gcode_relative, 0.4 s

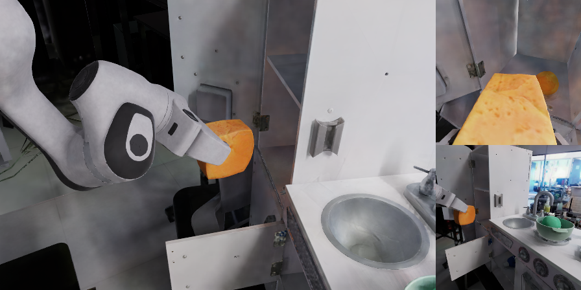R 639 268 135, 78 9 -62, 9 -100 -3, 52. Camera 369 -302 540, 37 74 -56, 90 -44 0

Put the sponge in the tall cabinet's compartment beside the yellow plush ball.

G91 G1 X65.0 Y-1.5 Z-12.4 A0.9 B-0.3 C-0.1 S48.1
